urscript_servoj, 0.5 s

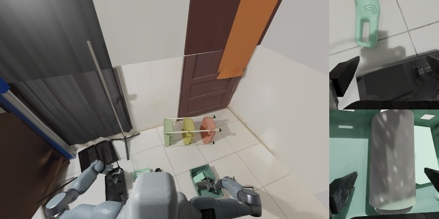R joints -45 19 -42 65 -12 32 -15, 283 -473 55, 22 37 -90, 93 20 31, 99. L joints 31 -18 32 -82 -18 -8 59, 366 334 202, 0 -51 -86, -100 0 0, 97. Camera -81 -24 1550, 70 -5 -72, -6 -100 1
servoj([-0.7915, 0.3384, -0.7359, 1.1261, -0.2113, 0.5542, -0.2575]) # right
rq_move(6) # right
servoj([0.5372, -0.3183, 0.5605, -1.4254, -0.3079, -0.1401, 1.0266]) # left
rq_move(10) # left

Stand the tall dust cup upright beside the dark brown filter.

servoj([-0.7823, 0.3821, -0.7360, 1.0833, -0.2184, 0.5584, -0.2643]) # right
rq_move(5) # right
